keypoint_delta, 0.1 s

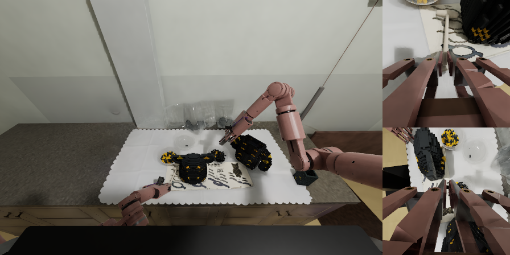R 157 503 458, -43 90 7, 18 0 98, 5. L -135 723 335, 22 81 53, 96 -11 -24, 10. Base. Camera 746, -1 66 75, 100 1 0

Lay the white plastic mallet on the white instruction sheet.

R498498494502501491495501483 L500500500490501503509499498 B500500500
